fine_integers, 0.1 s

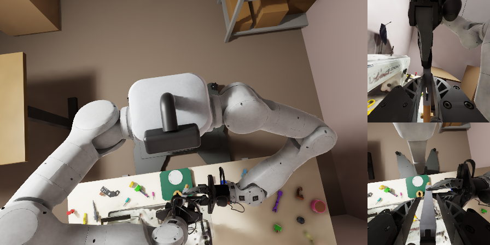R 270 -6 247, -24 17 -96, 16 98 13, 41. L 263 3 218, -9 -99 12, -96 12 26, 16. Camera 113 18 1047, -16 2 -99, 14 99 0
27032,-627,24712,-2057,-28672,-2221,4113,26295,346,21820,11709,-9876,9812,1598

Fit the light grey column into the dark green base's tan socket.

26824,-566,24159,-2061,-28656,-2202,4017,26295,350,21814,11710,-9871,9804,0
